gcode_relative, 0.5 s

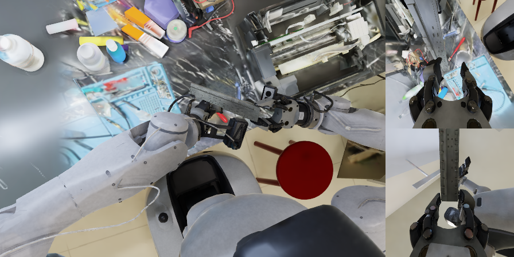R 282 -163 267, 36 91 21, -82 41 -40, 43. L 315 -52 234, 4 -55 -84, -78 50 -37, 42. Camera 332 79 1039, -4 -10 -99, -35 -93 10

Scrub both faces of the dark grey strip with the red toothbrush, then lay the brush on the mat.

T1 G91 G1 X36.1 Y-20.5 Z15.4 A-5.2 B1.3 C3.8 S0.0
T2 G91 G1 X0.4 Y-6.3 Z-62.5 A12.1 B-3.4 C-9.1 S40.1
